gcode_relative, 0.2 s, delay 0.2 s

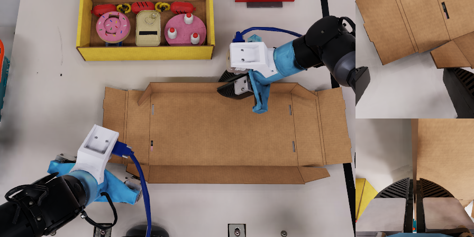R 379 -128 180, -3 61 -79, -100 0 4, 2. L 186 117 190, 26 -9 -96, -35 -94 -1, 95. Camera 122 -29 834, 27 1 -96, 0 -100 -1

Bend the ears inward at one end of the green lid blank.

T1 G91 G1 X0.0 Y0.0 Z0.0 A0.0 B0.0 C0.0 S0.0
T2 G91 G1 X0.2 Y-0.1 Z-0.7 A0.0 B0.0 C0.0 S95.6
